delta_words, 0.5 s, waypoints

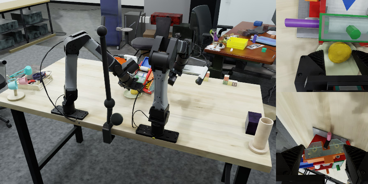R 209 608 1262, -11 84 53, -46 43 -78, 93. L -23 710 1303, 32 76 56, 87 -1 -49, 68. Camera 740, 0 49 87, 100 0 0

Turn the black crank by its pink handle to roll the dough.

R right 0 tipaway 0 open 1 L right 1 down 3 near 4 tipnear 1 cw 2 tipleft 1 close 1
